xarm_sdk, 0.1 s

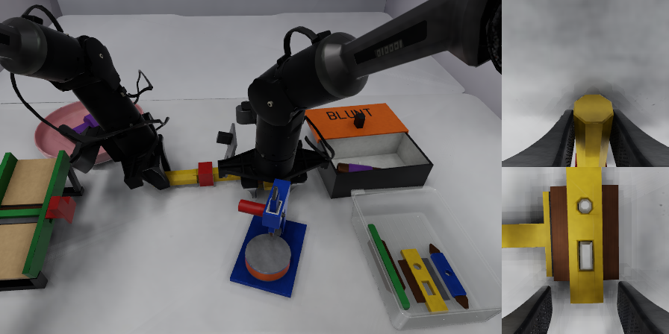R 392 -67 21, 26 1 -97, 7 -100 1, 47. L 428 116 19, 2 -31 -95, 100 6 1, 25. Camera -2 -16 427, 74 -4 -67, -5 -100 0
right.set_servo_cartesian([392.4, -67.3, 20.8, 179.5, -14.8, 4.1])
right.set_gripper_position(402)
left.set_servo_cartesian([428.1, 116.4, 19.4, 179.7, 18.3, 93.4])
left.set_gripper_position(213)

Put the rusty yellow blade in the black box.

right.set_servo_cartesian([393.5, -68.7, 20.9, 179.9, -14.8, 3.9])
right.set_gripper_position(37)
left.set_servo_cartesian([428.4, 116.7, 19.4, 179.7, 18.3, 93.4])
left.set_gripper_position(0)
